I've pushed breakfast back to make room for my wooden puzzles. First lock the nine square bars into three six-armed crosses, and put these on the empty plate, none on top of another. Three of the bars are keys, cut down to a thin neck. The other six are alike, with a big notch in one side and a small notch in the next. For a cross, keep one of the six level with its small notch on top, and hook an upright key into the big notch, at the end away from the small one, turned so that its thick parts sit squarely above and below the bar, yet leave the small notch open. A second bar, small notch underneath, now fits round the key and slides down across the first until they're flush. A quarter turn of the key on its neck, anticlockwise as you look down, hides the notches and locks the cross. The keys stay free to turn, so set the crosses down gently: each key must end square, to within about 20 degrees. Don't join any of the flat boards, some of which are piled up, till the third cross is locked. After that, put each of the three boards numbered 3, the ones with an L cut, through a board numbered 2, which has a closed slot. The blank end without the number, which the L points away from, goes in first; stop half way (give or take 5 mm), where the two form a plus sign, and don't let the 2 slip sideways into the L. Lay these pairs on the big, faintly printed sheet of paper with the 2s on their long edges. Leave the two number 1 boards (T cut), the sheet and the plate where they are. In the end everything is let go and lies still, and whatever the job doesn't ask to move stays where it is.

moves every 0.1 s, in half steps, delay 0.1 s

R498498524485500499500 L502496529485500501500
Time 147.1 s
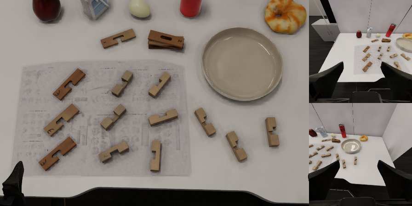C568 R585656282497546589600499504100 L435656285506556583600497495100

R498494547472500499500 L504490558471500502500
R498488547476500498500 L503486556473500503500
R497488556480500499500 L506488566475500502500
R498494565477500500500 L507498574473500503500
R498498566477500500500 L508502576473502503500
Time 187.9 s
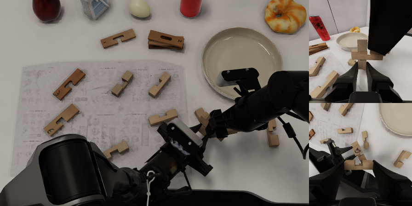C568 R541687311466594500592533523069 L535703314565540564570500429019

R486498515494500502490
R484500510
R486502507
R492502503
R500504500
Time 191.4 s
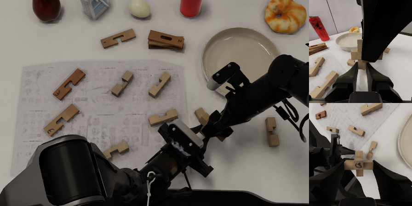C568 R538693315454588490566541563069 L536703314565540564570501428019

R499508492 L496502506
R497510492 L498502505
R497514492 L497502503
R498514494 L497502503
R498514494
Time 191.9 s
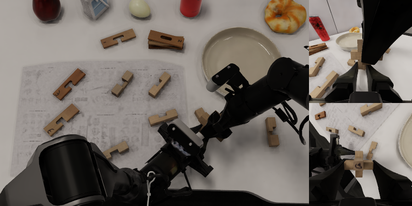C568 R537694314454588491566541563069 L535702314565540564570501429019

R498512494
R498508494
R499506492
R501504491
R501504491
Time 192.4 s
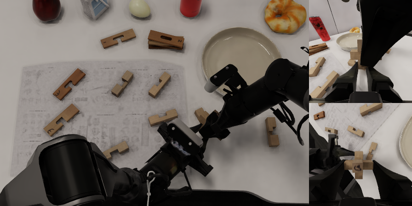C568 R537695315454588492566540563069 L535702314565540565570501429019

R501504491
R501504491
R501504491
R502504493
R502502495
R501502496
R501502496
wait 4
R498500501496514495490
R498500505491530493490
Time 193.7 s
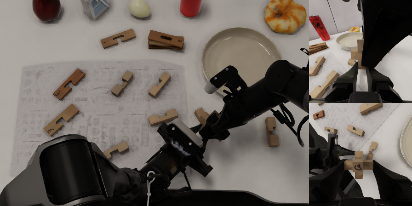C568 R537696314454588492567540563069 L535703314565540564570501429019

R498500505488542490490
R499498504487544488490 L501496502
R500496506489544487490 L501496502
R500496506489544487490 L501494502
R500494506489544487490 L501496502
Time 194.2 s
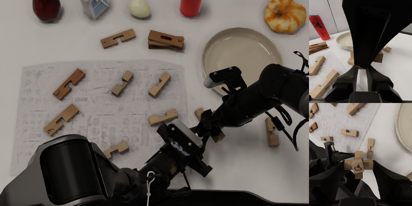C568 R536696314460591496585539537069 L535703314565541564570501429019

R501494508489544487490 L503496501
R499494509489544487490 L503494501
R499494509489542487490 L501496502
R499494509489544487490 L501496502
R499494509490544489490 L501496502
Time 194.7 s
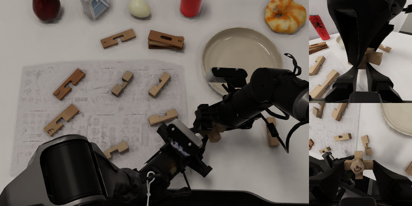C568 R536696315468595498594532506069 L535703314565541564570501429019

R499494509488544490490 L501496502
R499494509487542488490
R498494507487542488490
R498496507487544488490
R499496509487544488490
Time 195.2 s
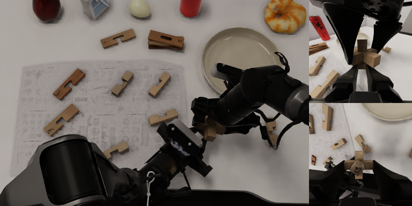C568 R536695315475597499594524475069 L535703314565540565570501429019

R498498507486544486490
R500498506486544486490
R500498506486544486490
R500498506487544488490
R500498506487544488490
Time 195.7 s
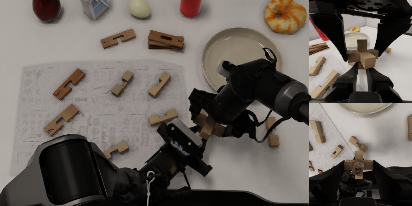C568 R536695315483598496584512446069 L535703314565540565570501429019

R500498506487544488490
R500498506486544486490
R500498506490530491490
R500498506495516493490
R500498506
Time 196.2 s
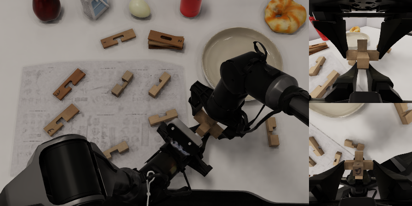C568 R536695316488599491569502427069 L535703314565540565570501429019

R500498506
R500498506
R500498506
R500498506
R499498504
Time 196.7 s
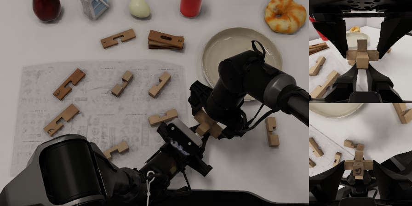C568 R536695316489599491568500427069 L535703314565540565570501429019

R499498504
hold
hold
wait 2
L500502500500500500517
L500502500500500500517
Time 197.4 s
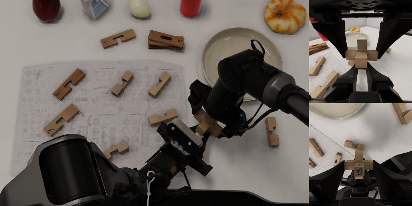C568 R536695316490599491568501427069 L535703314565540565570501429023

L499502498498500501510
L499506496
L499506496
L497508497
L496506495
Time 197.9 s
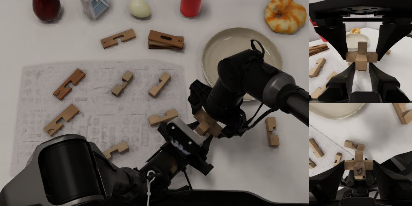C568 R536695316490599491568500427069 L535702315565539565571500429034

L493504492
L473492473
L454482455
L449480452
R508498529507492502490 L443486471491498505500
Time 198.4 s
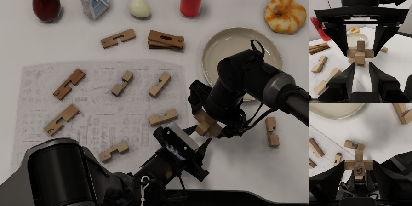C568 R536695316490599491568500427069 L531699309566540564570500428034

R515496559513484502490 L435492489484498508500
R519494578517478500490 L428498496477498513500
R527494588520476497490 L436510504472498516500
R532494589522474496490 L448518508468500518500
R531494582520474495490 L457522509468500518500
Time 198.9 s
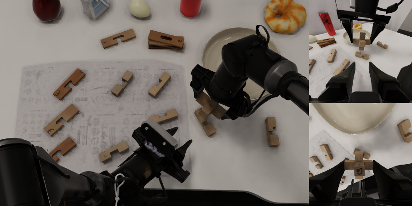C568 R539694330490600500577507437069 L520696309562552558571493430034

R535494581520474495490 L462524512468500518500
R538492582521474493490 L467520516470500517500
R540492581521474493490 L473514520472500516500
R543492584520474491490 L473510527474500516505
R545494584520474491490 L471510532474500518505
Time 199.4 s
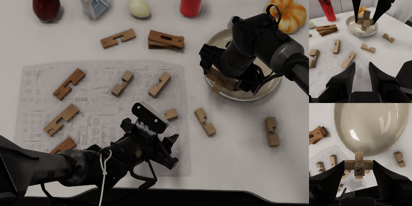C568 R546693346493599510587511452069 L513699313555570546573486433036

R546494581519476489490 L472508533475498520500
R550498580519476487490 L466506536476498521500
R552500581519476487490 L460504538476498521500
R554502579518476485490 L457504539476498521500
R557512575514476485490 L451504541476498523500
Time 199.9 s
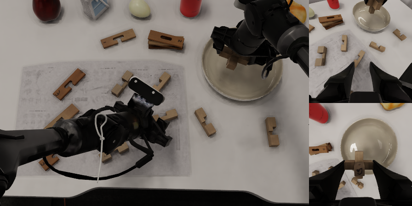C568 R556693361499598520594508468069 L507699322544583535577485438038

R558522573511476483490 L447504542475496524500
R556528567509478484490 L444508539475496526500
R540538547507484489490 L436514540475496530500
R523542528506490494490 L429516540472494533500
R510534517506494498490 L439516530476494528500
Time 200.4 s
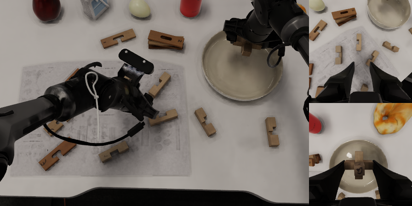C568 R565700371504597524598500480069 L496697332529593523581489442038

R504526511 L441518525476494528500
R505522507 L448520521477496525500
R506518504 L454520519478496523500
R506516504 L458518513481496519500
R506512504 L467522510483498519500
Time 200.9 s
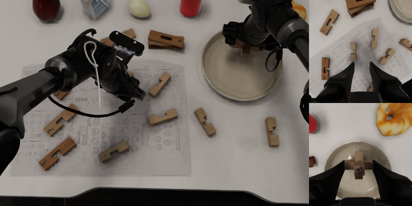C568 R564704372504597525598501481069 L487698338515598513584494446038

R505508502 L474526505483500519500
R507508502 L480526503485500516500
R507506502 L481526500486500514500
R505506502 L482524502486500514500
R506506504 L482524502486500514500
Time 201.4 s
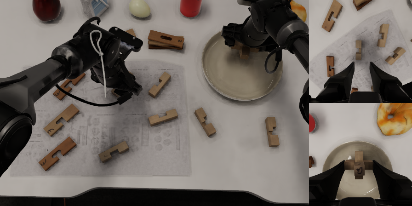C568 R564705372504597525598501481069 L484701341506600505585498447038

R506506504 L482522502488498513500
R505506502 L486518497489498510500
R505504502 L490514495491500505500
R506502504 L492512494495500504500
R506502504 L494512494
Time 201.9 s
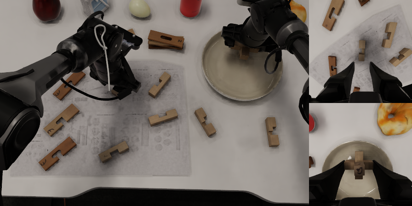C568 R564706372504597525598501481069 L482702342501600502585500448038

R505502502 L494512494
R504502501 L493512492494500502500
L494512494
L495508493
L496506495
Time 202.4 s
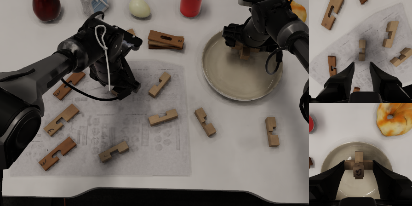C568 R565706373504597526598501482069 L482704341501600501585500448038

L499502496
L499502496
hold
hold
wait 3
R500500500500500500517
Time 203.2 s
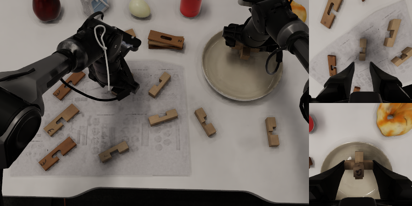C568 R565706373504597526598501482069 L481704341500600500585500448038

R500500500500500500517
R500500500500500500511
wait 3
R498494501
R497492499
R495456487
R491418476
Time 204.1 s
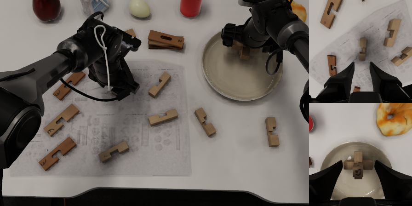C568 R565705372504596526598501482085 L481704341500600500585500448038

R493418469497514503500
R495434463493528505500
R498460454490542508500
R502472446490546508500
R507480436491548510500
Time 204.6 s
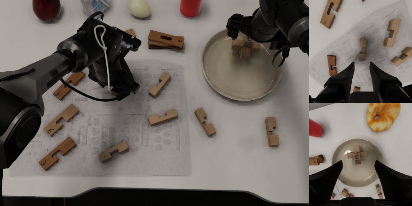C568 R566691366506597524593503464085 L481704341500600500585500448038

R510488426488550508500
R515494416488550508505
R517498411490550508505
R518504409491548510500
R518510409491548510500
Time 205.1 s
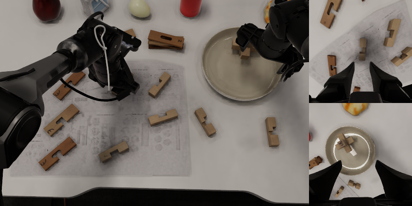C568 R570690349508599515576504435089 L481704341500600500585500448038

R510508439496534506500
R511510441496536508500
R513514434497540510500
R510512445496532508500
R509518442494538508500
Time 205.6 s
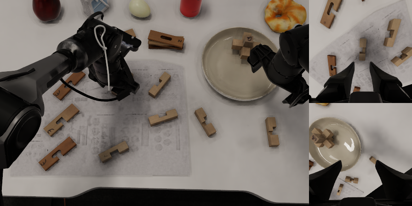C568 R573692335508599510558504418089 L481704341500600500585500448038

R511522435495542510500
R507518449496534508500
R508520450494536508500
R507522453494536508500
R504522458494532508500
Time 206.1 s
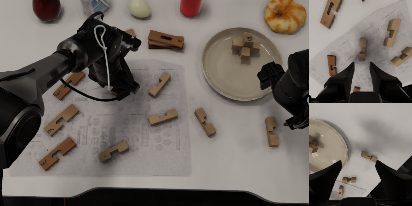C568 R576695324506600506539503408089 L481704341500600500585500448038

R504524464494532508500
R502522470496532508500
R501522472496532508500
R500518477496526506500
R498516484496524506500
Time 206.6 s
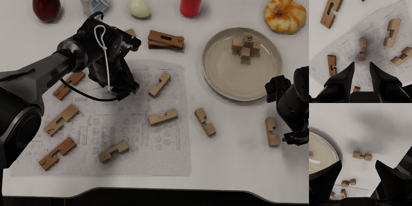C568 R577700318504600503521502402089 L481704341500600500585500448038

R498516488496522506500
R499518490496524506500
R498520488496524506500
R497524486493524505500
R498520488493518505500
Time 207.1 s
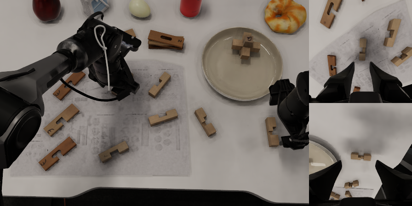C568 R578702317502600502508502400089 L481704341500600500585500448038

R497516491494512502500
R497510491494508502500
R497508491496506501500
R497508491494504502500
R497508491494504502500
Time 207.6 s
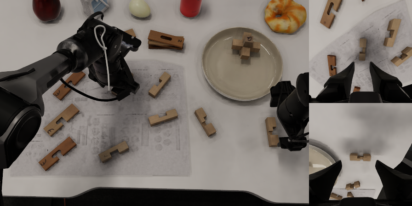C568 R578703317501600502504502400089 L481704341500600500585500448038

R495506493
R499504496
hold
hold
hold
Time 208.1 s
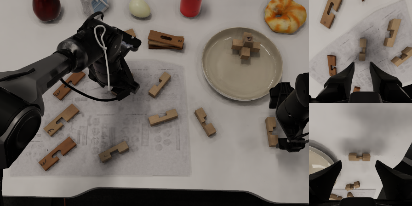C568 R577704316500600500503500400089 L481704341500600500585500448038

hold
R499516498 L500518500500504500500
R499530496 L500530500501506502500
R499530496 L501534502501508502500
R498528501 L503532503
R499524503 L504526505
R499522503 L502524506
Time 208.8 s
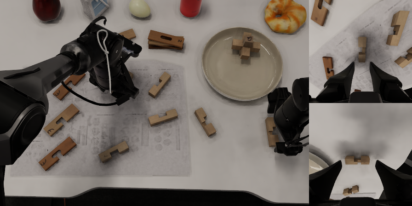C568 R577709315501600499502499400089 L481709340499600498584500446038

R499520503 L502522506
R499514503 L502516506
R499514503502502499494 L502516506502502499495
R499516503502502499494 L502518506502502499495
R499516503 L502518506
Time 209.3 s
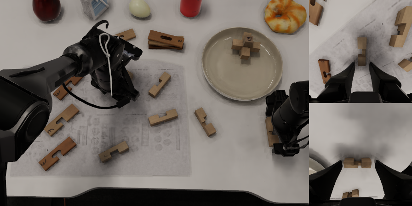C568 R577713315500600499501499400084 L481713340499600498584500445034

R498510501 L501512504
R498504501 L499506504
L500502506
L500502506
L500502506
L500502506
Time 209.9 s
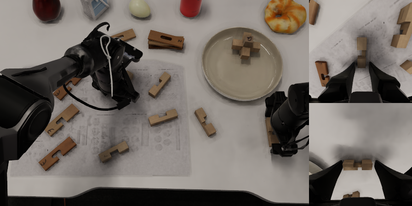C568 R577714315500600499500499400084 L481714340500600498583499445034

L501502504
hold
hold
hold
hold
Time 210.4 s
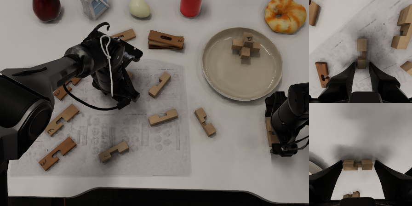C568 R577714315500600499500499400084 L481714341500600499583500445034

L500500500500500500474
L500500500500500500474
L500500500500500500488
L500500500500500500491
L500500500500500500491
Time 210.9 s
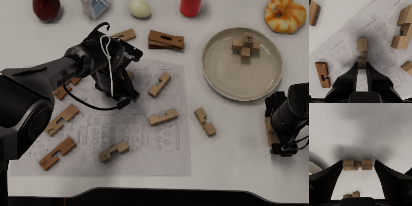C568 R577714315500600500501500400084 L481715341500600499583500445018

L500500500500500500491
L500498500
L500496500
L500486500
L500478500
R500500500500500500473 L506454498508502497490
R500500500500500500473 L513432500515504495490
R500498500500500500486 L527434499526510489490
